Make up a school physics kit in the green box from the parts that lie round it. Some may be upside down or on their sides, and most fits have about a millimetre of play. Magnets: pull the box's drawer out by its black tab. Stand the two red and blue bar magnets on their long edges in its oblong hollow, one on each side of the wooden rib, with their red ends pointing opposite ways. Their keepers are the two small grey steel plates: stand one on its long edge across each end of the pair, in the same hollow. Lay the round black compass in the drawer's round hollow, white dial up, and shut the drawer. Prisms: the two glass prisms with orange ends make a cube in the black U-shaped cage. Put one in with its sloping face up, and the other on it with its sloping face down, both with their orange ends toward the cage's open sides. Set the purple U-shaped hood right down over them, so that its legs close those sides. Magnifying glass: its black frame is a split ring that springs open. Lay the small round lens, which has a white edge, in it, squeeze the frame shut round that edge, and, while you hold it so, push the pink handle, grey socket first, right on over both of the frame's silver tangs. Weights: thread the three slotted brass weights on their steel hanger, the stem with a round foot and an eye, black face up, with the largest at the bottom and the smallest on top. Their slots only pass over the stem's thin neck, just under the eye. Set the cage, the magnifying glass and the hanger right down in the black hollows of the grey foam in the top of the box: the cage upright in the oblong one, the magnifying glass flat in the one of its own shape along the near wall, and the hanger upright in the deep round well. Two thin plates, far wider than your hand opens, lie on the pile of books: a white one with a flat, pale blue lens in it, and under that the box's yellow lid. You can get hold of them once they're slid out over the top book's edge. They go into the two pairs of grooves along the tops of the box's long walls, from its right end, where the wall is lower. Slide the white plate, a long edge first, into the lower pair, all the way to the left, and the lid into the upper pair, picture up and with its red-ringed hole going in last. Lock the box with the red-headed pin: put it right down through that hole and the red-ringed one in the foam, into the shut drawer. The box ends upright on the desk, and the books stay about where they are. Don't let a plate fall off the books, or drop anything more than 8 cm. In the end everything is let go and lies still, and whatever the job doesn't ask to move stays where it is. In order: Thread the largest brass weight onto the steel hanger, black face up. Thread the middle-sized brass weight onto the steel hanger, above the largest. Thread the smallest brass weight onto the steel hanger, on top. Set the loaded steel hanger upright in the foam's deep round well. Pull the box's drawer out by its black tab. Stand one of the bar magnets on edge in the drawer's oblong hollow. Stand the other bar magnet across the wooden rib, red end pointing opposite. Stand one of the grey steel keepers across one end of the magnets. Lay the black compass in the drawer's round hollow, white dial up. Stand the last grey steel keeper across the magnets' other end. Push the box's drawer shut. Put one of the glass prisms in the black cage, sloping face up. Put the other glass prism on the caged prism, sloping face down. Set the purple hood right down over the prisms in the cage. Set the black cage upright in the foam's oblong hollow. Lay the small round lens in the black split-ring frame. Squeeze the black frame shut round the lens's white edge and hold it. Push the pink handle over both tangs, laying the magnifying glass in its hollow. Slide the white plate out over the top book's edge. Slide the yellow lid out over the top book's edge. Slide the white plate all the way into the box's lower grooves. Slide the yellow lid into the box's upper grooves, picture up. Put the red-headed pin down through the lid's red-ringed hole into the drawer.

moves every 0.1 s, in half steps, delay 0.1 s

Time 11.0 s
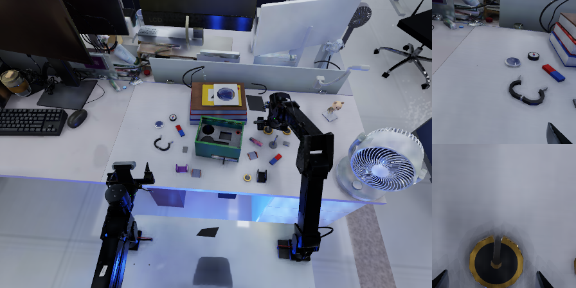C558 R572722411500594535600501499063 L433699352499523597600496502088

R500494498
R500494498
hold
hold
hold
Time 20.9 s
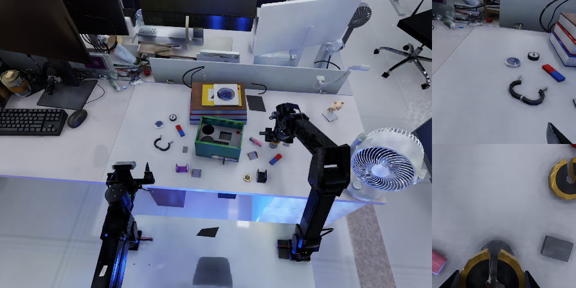C558 R576717392502594534600500494046 L433699352499523597600496502088

R500518500
R500516500
R500516500
R500516502
R500516502
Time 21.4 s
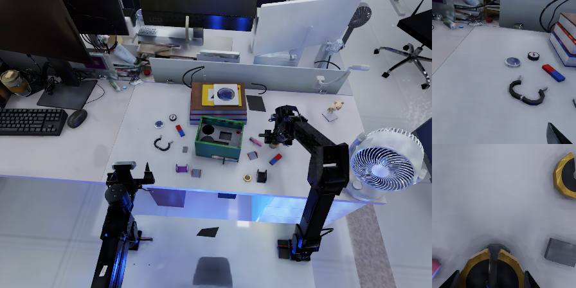C558 R576721392502594534600500494046 L433699352499523597600496502088

R500516500
R500516500
R500516500
R500516502
R500516502
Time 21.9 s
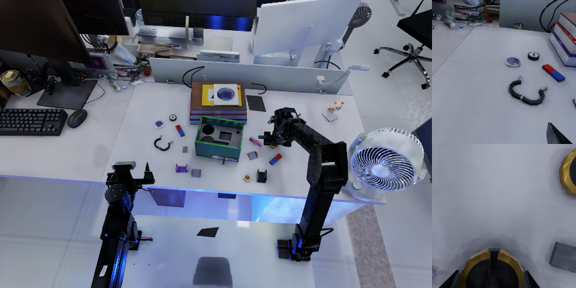C558 R576724392502594534600501494046 L433699352499523597600496502088

R500514500
R502510500
R500504500
R500504498
R500504498
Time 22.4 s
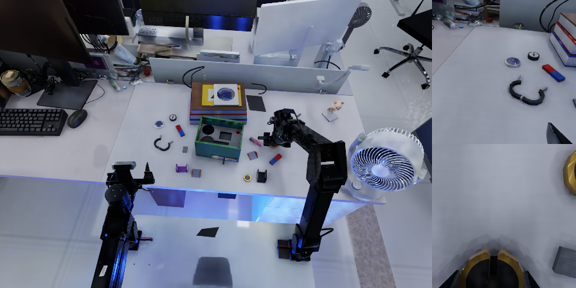C558 R576726393502594535600501494046 L433699352499523597600496502088

R500504498
R500504498
R500504498
R502504498
R502504498
R500500500
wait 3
R500500500500500500514
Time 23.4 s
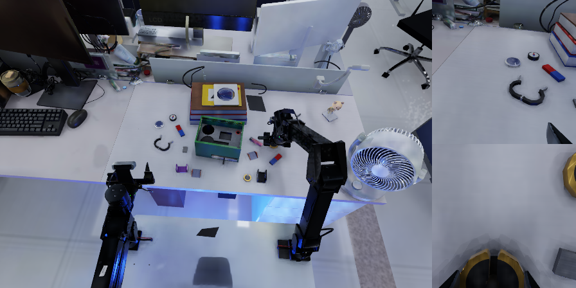C558 R576726393501594535600501494046 L433699352499523597600496502088

R500500500500500500513
R500500500500500500509
hold
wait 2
R502466494
R501432488
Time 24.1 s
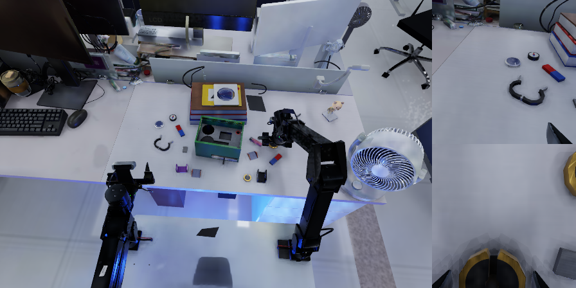C558 R576725392502594534600500494057 L433699352499523597600496502088

R510400501500496500500
R519390517500494500500
R534404528494490498500
R540416534490488499500
R544470536488486499500
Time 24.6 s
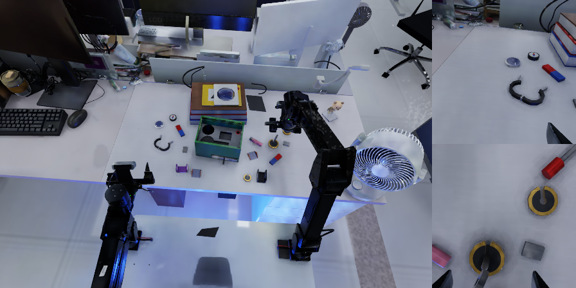C558 R581703398501594535600500497057 L433699352499523597600496502088

R546518532486486501500
R540534530488486501500
R529544525494488500500
R521546519498490502500
R515548517500492502500
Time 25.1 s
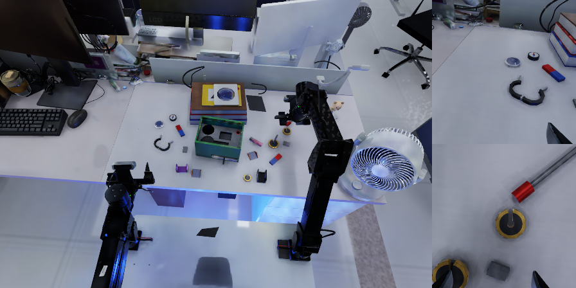C558 R591707406499596527600499505057 L433699352499523597600496502088

R511542515500494502500
R511532513
R509524512
R507520510502496502500
R504516508
